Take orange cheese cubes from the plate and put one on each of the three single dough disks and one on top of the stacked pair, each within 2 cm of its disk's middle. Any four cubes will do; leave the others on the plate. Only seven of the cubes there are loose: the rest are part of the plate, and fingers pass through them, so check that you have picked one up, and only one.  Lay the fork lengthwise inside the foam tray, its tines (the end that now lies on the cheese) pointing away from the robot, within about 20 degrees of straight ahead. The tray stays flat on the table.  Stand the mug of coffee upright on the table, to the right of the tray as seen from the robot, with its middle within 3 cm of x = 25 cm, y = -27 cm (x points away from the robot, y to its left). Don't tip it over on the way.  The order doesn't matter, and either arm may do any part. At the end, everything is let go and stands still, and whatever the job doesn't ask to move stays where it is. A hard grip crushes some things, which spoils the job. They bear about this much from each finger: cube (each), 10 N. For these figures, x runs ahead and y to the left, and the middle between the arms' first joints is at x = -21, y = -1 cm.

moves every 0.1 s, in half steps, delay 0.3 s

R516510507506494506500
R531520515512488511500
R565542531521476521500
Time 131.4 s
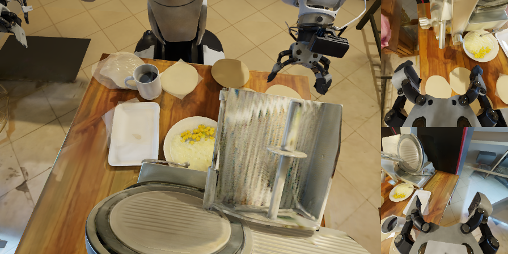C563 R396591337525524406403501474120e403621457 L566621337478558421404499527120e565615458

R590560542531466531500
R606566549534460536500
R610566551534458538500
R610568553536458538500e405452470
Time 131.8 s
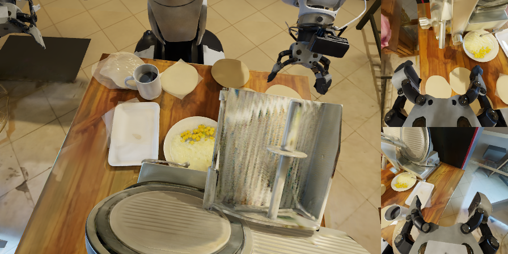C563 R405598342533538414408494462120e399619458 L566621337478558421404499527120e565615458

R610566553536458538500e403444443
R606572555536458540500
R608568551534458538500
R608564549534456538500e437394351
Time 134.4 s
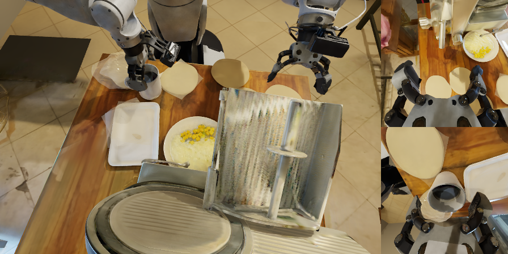C563 R465650372516599496474500403114e382581403 L566621337478558421404499527120e565615458

R500500500500500500471
R500500500500500500471
R498482500
R496464500
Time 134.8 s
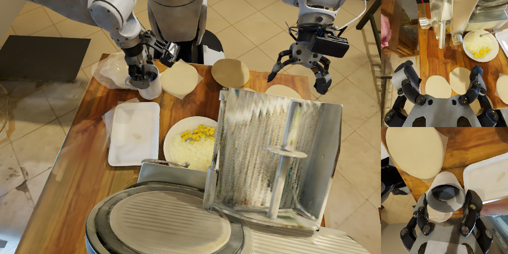C563 R465650372517599496474500403089e382580403 L566621337478558421404499527120e565615458

R488452493
R478454491e476450495
R484474493e482456493
R494486492
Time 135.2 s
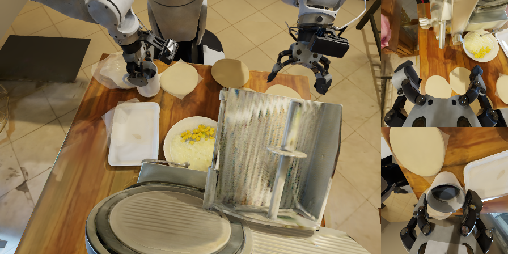C563 R464647372516599497474501403089e381579403 L566621337478558421404499527120e565615458

R502494498
R504496498
R502496496
R502496496
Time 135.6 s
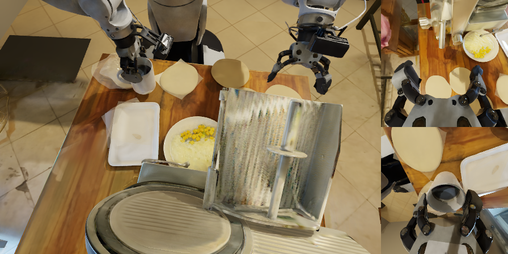C563 R461643372516599496474501403089e378573402 L566621337478558421404499527120e565615458

R502496498
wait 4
R492500498500504500490
R480500495500506500490
R455500488500514500490
R437500485500522500490e459470528
R419502478502530500490e452466536
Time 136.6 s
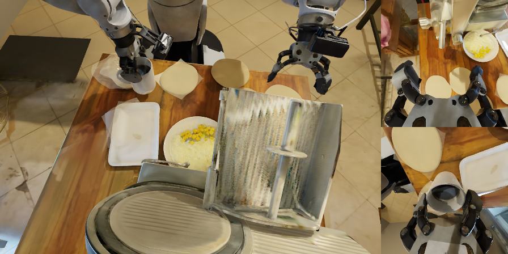C563 R460642371516599496472500404089e377572403 L566621337478558421404499527120e565615458

R407500472500534502490
R406502460500536502490
R414502452500536500490
R425500434500536500490
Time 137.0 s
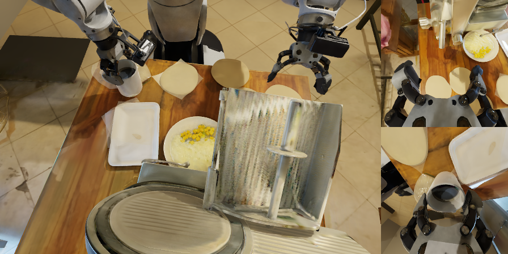C563 R447642367516598493456501410089e369568409 L566621337478558421404499527120e565615458

R431500427500536502490
R442500419500536502490
R450500416500534500490
R461514430500526500490
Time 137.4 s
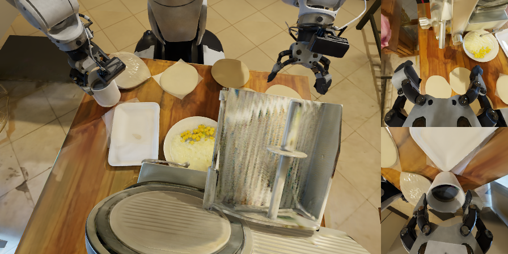C563 R430642357513599490434501425089e365566414 L566621337478558421404499527120e565615458

R468526446500520500490
R485534475500510500490
R494536496
R500530504
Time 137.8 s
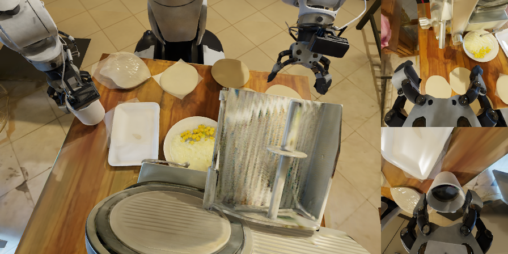C563 R421644341511599487420501440089e367567411 L566621337478558421404499527120e565615458

R498522504
R498512502
R498508502e502492496
R500504502e502492496
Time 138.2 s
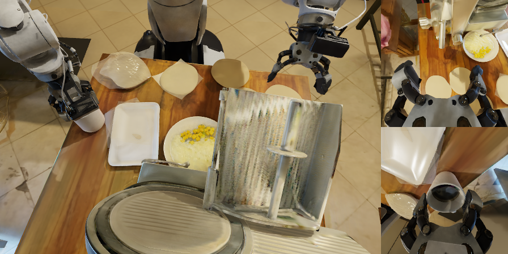C563 R420649339511598486418501443089e368569410 L566621337478558421404499527120e565615458

hold
hold
hold
R500502500500500500531
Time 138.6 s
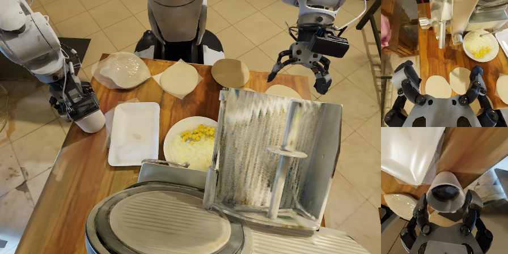C563 R420650339511598486418501443089e369568409 L566621337478558421404499527120e565615458

R498502500500500500531
R498502502502500502525
R498502502502500502507
hold
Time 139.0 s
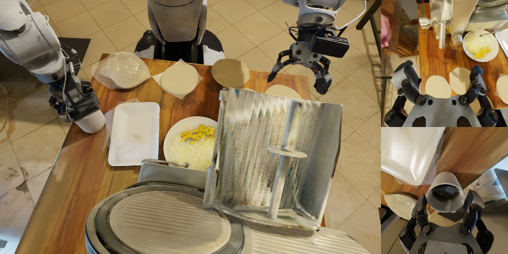C563 R420650339511598486418501443103e369568409 L566621337478558421404499527120e565615458

R498502502
hold
R498484502
R500464500
R521432489494492502500
R541410478490482506500
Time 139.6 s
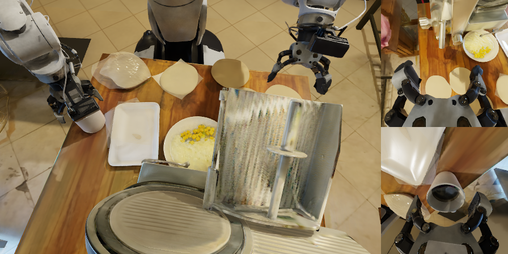C563 R420650339510599487418500443119e369567409 L566621337478558421404499527120e565615458

R582446458483466511460
R613492443479452517460
R627518448479448519460
R625520448479450519460
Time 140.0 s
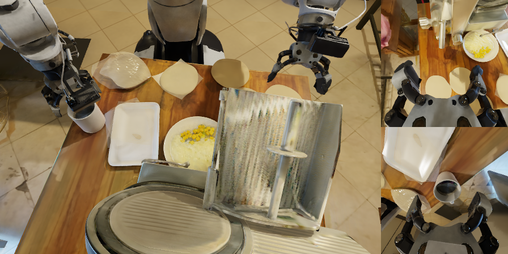C563 R425637336507598483424494436113e371564406 L566621337478558421404499527120e565615458

R623520448479450519460
R623520446479450521460
R613526445481454519472
R603532447483458517486
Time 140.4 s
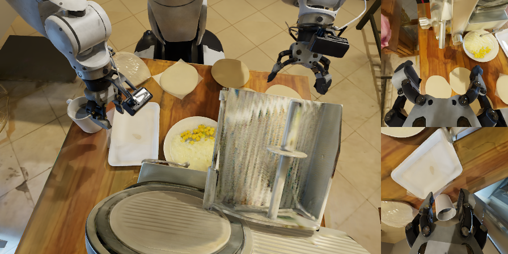C563 R449640324502595469454473415053e389565393 L566621337478558421404499527120e565615458

R566550451487474511500
R544564458494484506500
R515558471498494504500
R505546482e538532508
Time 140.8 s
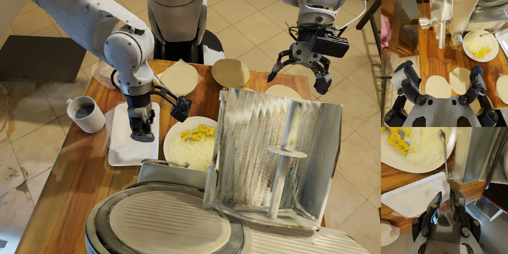C563 R471645312503590456487457411017e409567386 L566621337478558421404499527120e565615458

R500526492e520522505
R504512502
R506502502
R504500502
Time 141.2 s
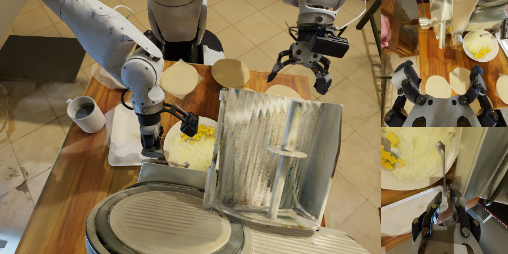C563 R475655306503589454493454411017e419572386 L566621337478558421404499527120e565615458

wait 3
R500506498
R500510492502498500500
R498514490
R497516488
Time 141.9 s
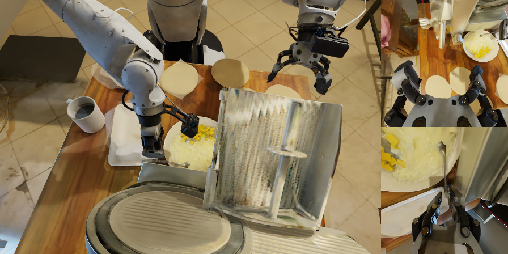C563 R475656306503589454492455411017e420573386 L566621337478558421404499527120e565615458

R498518492
R498516492
R498516492
R498514492
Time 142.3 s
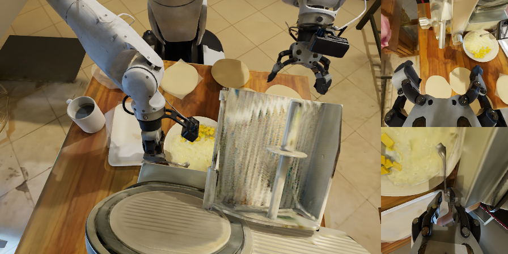C563 R476658304504589455493455411017e423574387 L566621337478558421404499527120e565615458

R498510496
R498504498
hold
hold
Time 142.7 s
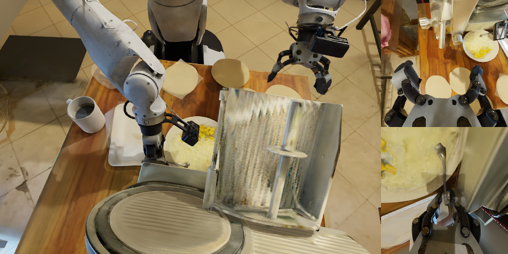C563 R476661303504589455493456411017e426575387 L566621337478558421404499527120e565615458

R498500500498500502483
R498500500498500502483
R498500500500500500490
R496500498500500500490
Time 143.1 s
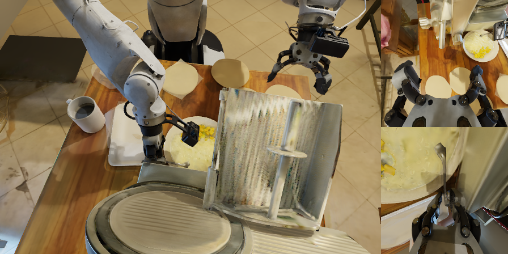C563 R476661303503589455493455411014e427575387 L566621337478558421404499527120e565615458

R498500498500500500490
R500486502
R500474506
R497456522
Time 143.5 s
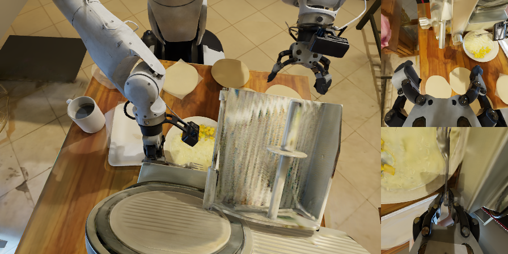C563 R475662303503589455493455411011e426575387 L566621337478558421404499527120e565615458

R492446538
R494456536
R497470528
R497486514
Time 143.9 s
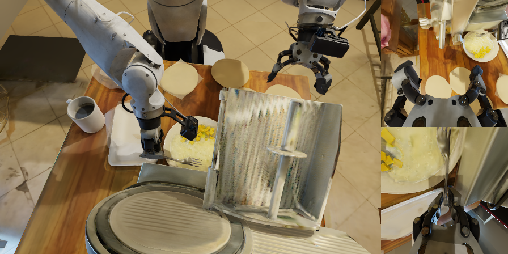C563 R474656306502589455493455411011e420573386 L566621337478558421404499527120e565615458

R500492502
R500496498
R502496498
R502496498
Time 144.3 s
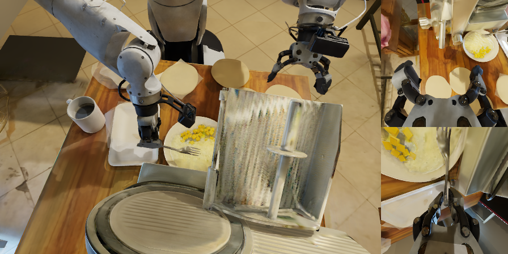C563 R473652311503589455493455411011e413570386 L566621337478558421404499527120e565615458

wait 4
R489500518504514494490
R476502533509528488490
R461508554515544483490
R453510570519558477490
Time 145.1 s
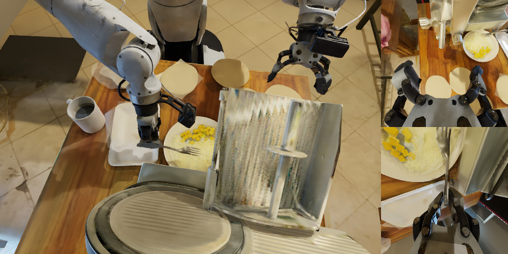C563 R473651311503589455491456411011e412570387 L566621337478558421404499527120e565615458

R455510570519560475490
R457508564519560475490
R461508556519560475490
R464508548519560475490
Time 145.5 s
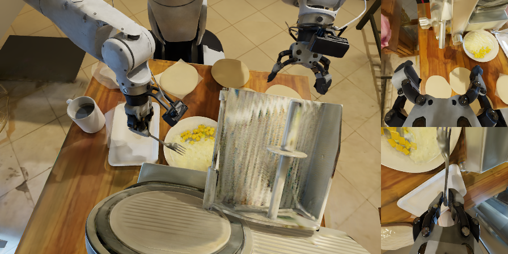C563 R465651322501593464453469417011e403573389 L566621337478558421404499527120e565615458

R468510543519562475490
R470510539519562475490
R470518539519562479490
R468526537517564483490
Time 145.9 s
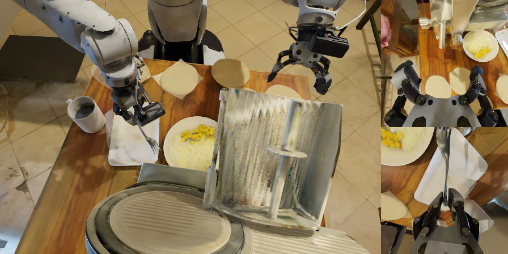C563 R457652333505597476417491445011e393578395 L566621337478558421404499527120e565615458

R479546525510540502490
R489564514503516520490
R502552510501504516490
R502536506
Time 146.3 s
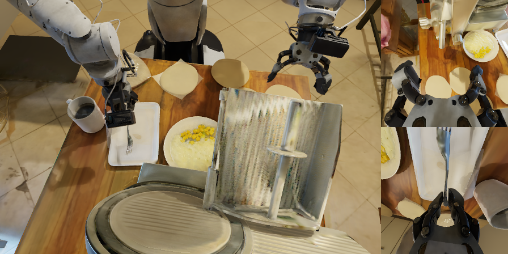C563 R451656340508598484401506487011e387583401 L566621337478558421404499527120e565615458

R498518500
R498510502
R498504500
hold
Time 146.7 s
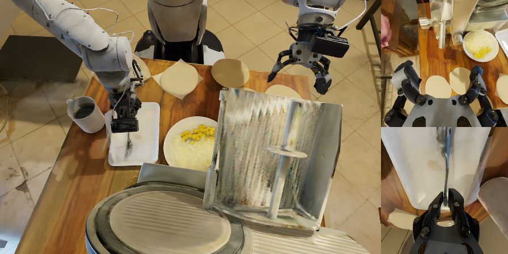C563 R451665341500599485400499492011e392586400 L566621337478558421404499527120e565615458

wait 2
R500502502500500500516 L484508497506500498460
R500502502500500500516 L468518493510500496460
R500500500500500500513 L431534483518500495460
L405550480528500493460
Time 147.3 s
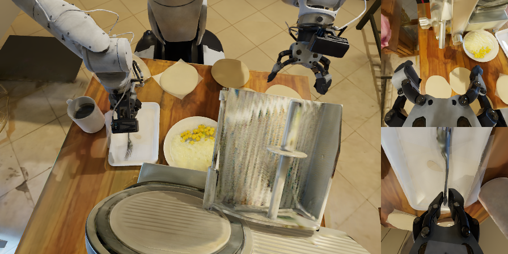C563 R450665341500599485400499492012e392586400 L566622337478559422404499527114e565615457

R500484502 L381554474532504494460
R500466504 L379554470534504492460e478494411
R498424504 L375556470534502492473e472486405
R494394504496500500500 L381558470535502490487
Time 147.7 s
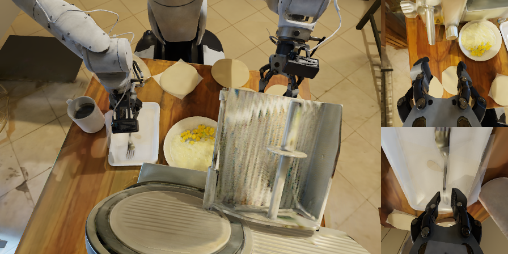C563 R450665342500599485400499492026e391586400 L552631334483572433403500525053e561615449

R472380491480496497500 L377558472537504490500
R449382486470494495500 L379556472537502490500
R431394481464494494540 L391556473532502492500
R427404477460494494540 L409560476528502491500
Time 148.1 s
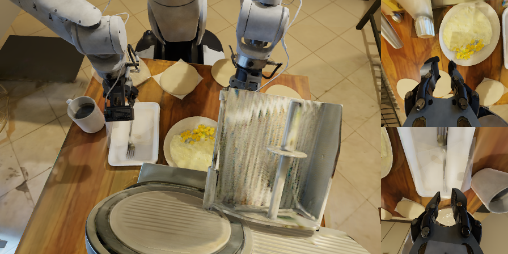C563 R449649343500599483400499491026e386579400 L528644329488588455403500525019e553613430

R445434485470496495540 L445552485518500495500
R464458494482498495540 L474542493506500496500
R486482499494498498540 L496524498
R494494500498500500534 L496506502
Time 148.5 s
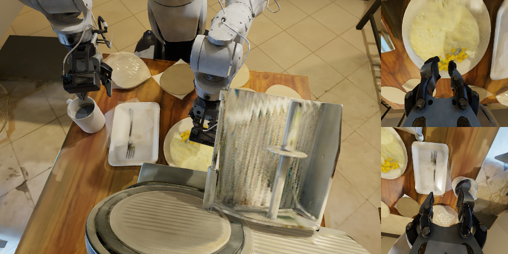C563 R436629339505591459401500487064e370572410 L508656324493597475403499525019e541605413

R500500502500500500519
R500500500500500500507
hold
hold
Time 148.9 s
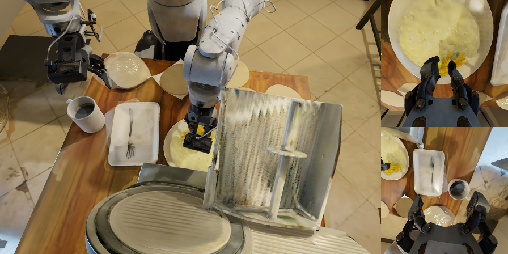C563 R433625338507589454401500486115e366571414 L506661324494597477403500525019e538604412

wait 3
L500510498
L500522498500502502500
L500526500
L502524502
L502516504
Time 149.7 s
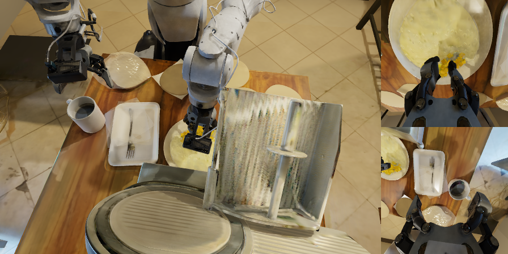C563 R433625338507589454401500486119e366571414 L506661323494597476403500525019e538603411

L500508504
L500506504
L500506504
L500504502
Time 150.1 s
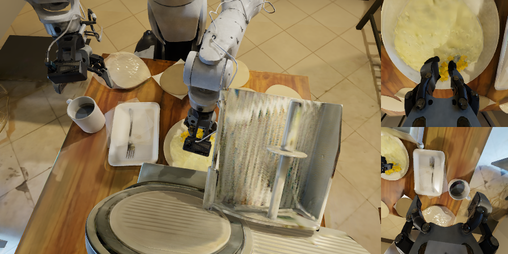C563 R433625338507589454401500486119e366571414 L506664323494597476403500526019e538604412

L500504502
hold
L500502502502500500489
L500502502502500500489
L500500500500500500494
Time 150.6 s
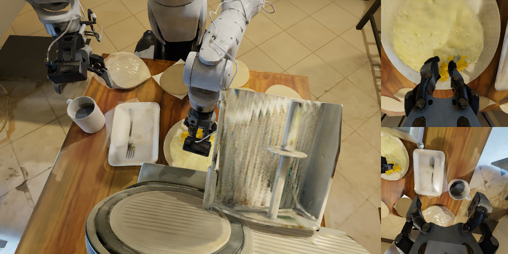C563 R433625338507589454401500486119e366571414 L506665323494597477403500526019e538604412

hold
hold
hold
L502480500
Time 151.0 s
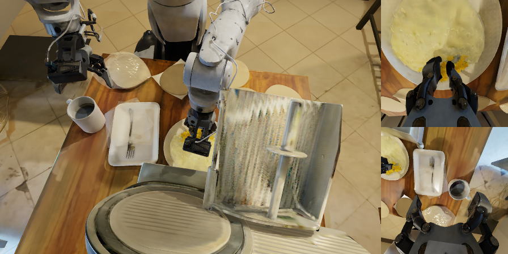C563 R433625338507589454401500486119e366571414 L506665324493597477403500526010e538604412

L502460500
L492452536498508500500
L485454573498518500500
L484478577500520500500
L509494558498518490500e592482496
L499496530498510496500
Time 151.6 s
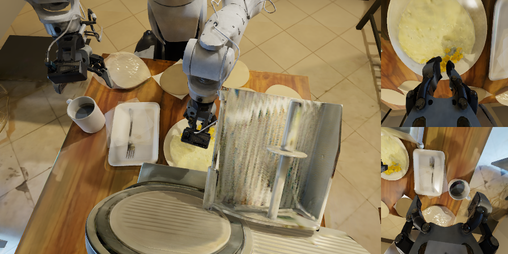C563 R433625338507589454401500486119e366571414 L504657329490597478404497529010e542605413

L502496504
hold
hold
hold
